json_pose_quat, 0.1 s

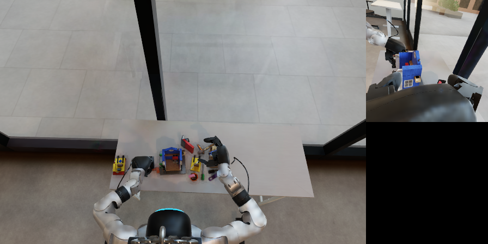R 358 -130 206, 32 91 -27, 94 -29 16, 77, tips -24 39 131, -28 126 125, -51 43 53. L 314 114 34, -6 -34 -94, 97 -25 3, 0, tips 18 80 120, 12 81 120, 47 33 51. Camera 31 -30 1110, 45 -1 -89, 0 -100 2
{"right": {"position": [0.358, -0.130, 0.206], "rotation": [0.303, -0.610, -0.514, -0.520], "gripper": 0.077, "thumb": [-0.024, 0.039, 0.131], "index": [-0.028, 0.126, 0.125], "middle": [-0.051, 0.043, 0.053]}, "left": {"position": [0.314, 0.114, 0.034], "rotation": [0.116, 0.782, 0.599, -0.129], "gripper": 0.000, "thumb": [0.018, 0.080, 0.120], "index": [0.012, 0.081, 0.120], "middle": [0.047, 0.033, 0.051]}}

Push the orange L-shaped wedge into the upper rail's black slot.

{"right": {"position": [0.357, -0.130, 0.206], "gripper": 0.083, "thumb": [-0.023, 0.040, 0.131]}, "left": {"position": [0.315, 0.115, 0.036], "rotation": [0.116, 0.781, 0.600, -0.128]}}
